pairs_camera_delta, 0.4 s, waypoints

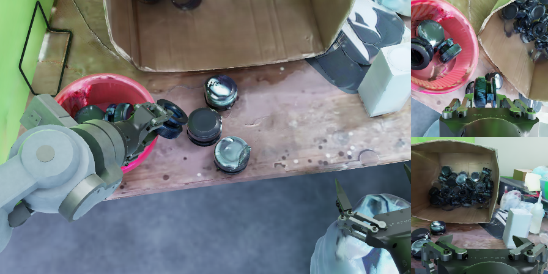R 241 51 878, -21 -73 65, 98 -20 10, 103. L -67 -22 927, 35 -19 92, 57 -73 -37, 39. Camera 967, 0 -43 -90

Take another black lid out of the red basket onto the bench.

L: position x=+147 y=+20 z=+35 rotation rx=+11.0 ry=+16.2 rz=-7.3 grip=-13
